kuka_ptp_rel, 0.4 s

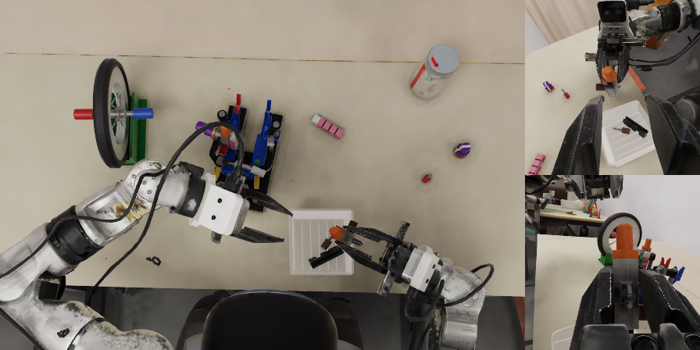R joints 11 -25 -14 -22 35 -8 73, 190 -101 151, 36 93 11, 91 -38 17, 18. L joints -55 69 -39 -26 -57 10 -54, 191 -7 208, -20 -92 -34, -92 29 -25, 28. Camera 72 8 938, 25 1 -97, 5 -100 0

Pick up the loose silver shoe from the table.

R: PTP_REL {A1 -2.20, A2 1.33, A3 4.94, A4 0.43, A5 -0.52, A6 -3.37, A7 -1.71}
R: GRIP(0.0)
L: GRIP(28.9)
